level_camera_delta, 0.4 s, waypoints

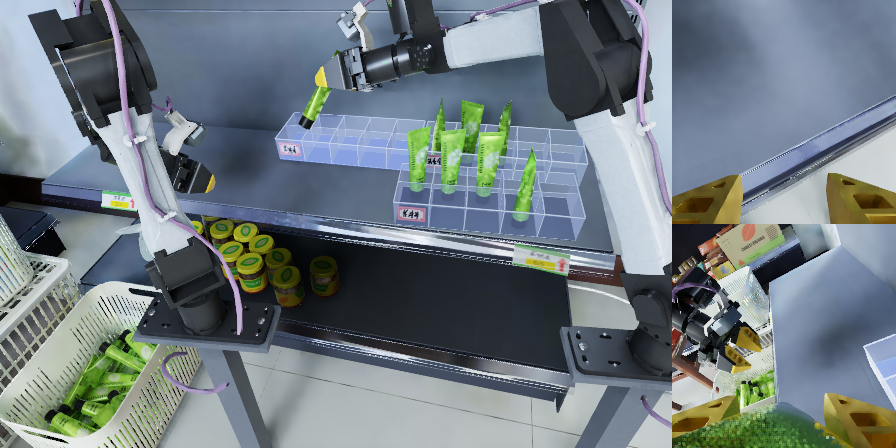R -44 343 821, -93 28 23, 33 43 84, 38. L -297 502 760, 55 71 44, 73 -15 -67, 38. Camera 1016, -5 64 77, 100 8 0

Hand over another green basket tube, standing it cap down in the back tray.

R639457523508539485462 L330524520507448532499
